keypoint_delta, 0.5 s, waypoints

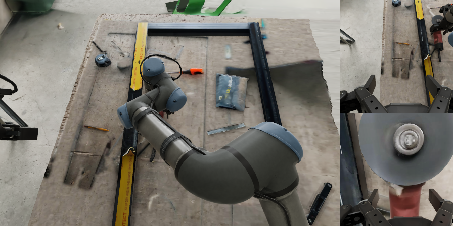R -55 981 618, 0 100 0, 100 0 -8, 87. L -371 580 320, 2 88 48, 100 2 -7, 87. Camera 1014, 0 84 54, 100 0 0

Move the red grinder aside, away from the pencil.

R500505500540500496461500502
